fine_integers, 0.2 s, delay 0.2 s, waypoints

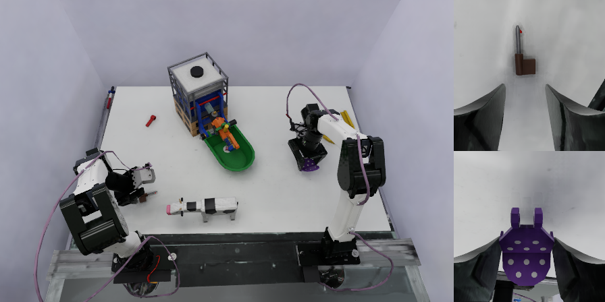R 330 -285 49, 1 1 -100, 31 -95 0, 62. L 214 356 54, 14 -47 -87, -95 -30 1, 49. Camera -169 60 981, 52 -3 -86, -3 -100 2
33031,-28525,4906,-30990,-4905,-155,6191,21441,35584,5368,22358,-16426,5815,4944

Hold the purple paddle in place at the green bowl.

33047,-27926,4906,-32397,-999,-3058,2150,21449,35504,5328,22415,-16473,5855,4994
